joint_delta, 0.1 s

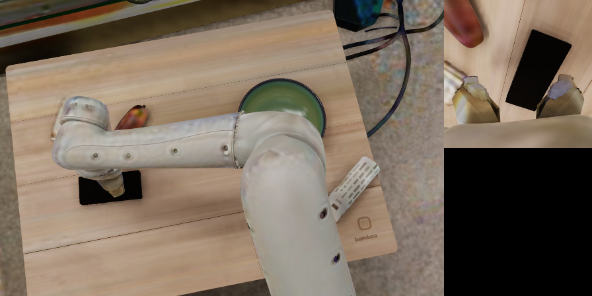R joints 7 56 62 75 -52 74 -31, 580 142 70, 5 3 -100, -98 -21 -6, 97. Camera 243 -26 1250, 26 -7 -96, -24 -97 0

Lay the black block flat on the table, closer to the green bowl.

R500501506512501501559499
